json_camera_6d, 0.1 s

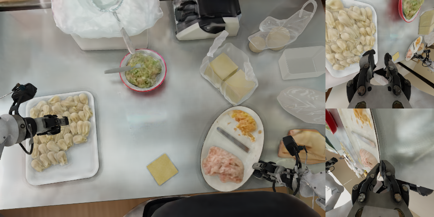R 316 198 958, -59 -12 80, 61 57 55, 4. L -310 43 859, 44 -7 90, 86 -27 -44, 25. Camera 1005, 0 -30 -95
{"right": {"position": [0.316, 0.198, 0.958], "rotation": [0.519, -0.814, 0.261, 0.615, 0.568, 0.548], "gripper": 0.004}, "left": {"position": [-0.310, 0.043, 0.859], "rotation": [-0.276, -0.959, 0.061, 0.857, -0.274, -0.437], "gripper": 0.025}}

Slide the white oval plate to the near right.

{"right": {"position": [0.358, 0.189, 0.963], "rotation": [0.548, -0.798, 0.251, 0.607, 0.586, 0.536], "gripper": 0.000}, "left": {"position": [-0.310, 0.043, 0.859], "rotation": [-0.277, -0.959, 0.060, 0.856, -0.275, -0.437], "gripper": 0.025}}
